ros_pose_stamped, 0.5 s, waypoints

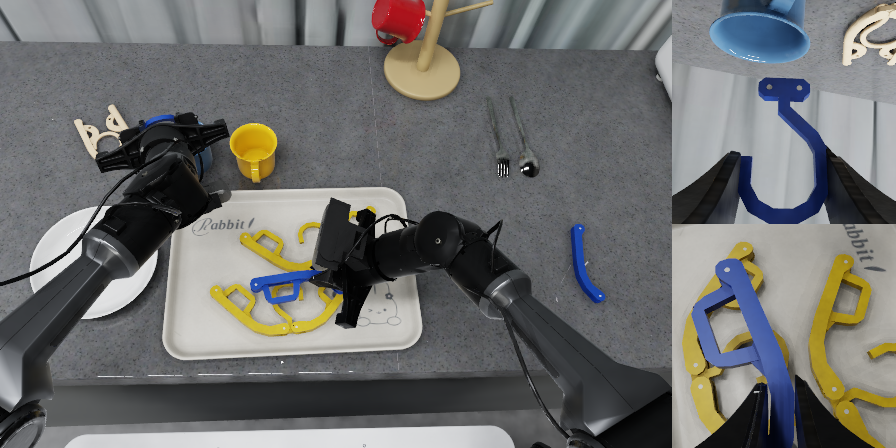R 273 -45 77, 14 64 -76, 97 -24 -2, 13. L 463 171 165, 82 24 -53, -30 95 -4, 46. Camera 12 -16 745, 45 -7 -89, -5 -100 6
right_pose: {position: {x: 0.2735, y: -0.0447, z: 0.0767}, orientation: {x: -0.740, y: -0.576, z: -0.268, w: 0.223}}
right_gripper: {position: 0.0131}
left_pose: {position: {x: 0.4627, y: 0.1712, z: 0.1646}, orientation: {x: -0.144, y: 0.861, z: 0.056, w: 0.484}}
left_gripper: {position: 0.0461}

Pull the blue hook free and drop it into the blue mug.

right_gripper: {position: 0.0000}
left_pose: {position: {x: 0.5054, y: 0.1573, z: 0.1255}, orientation: {x: -0.147, y: 0.867, z: 0.074, w: 0.471}}
left_gripper: {position: 0.0022}
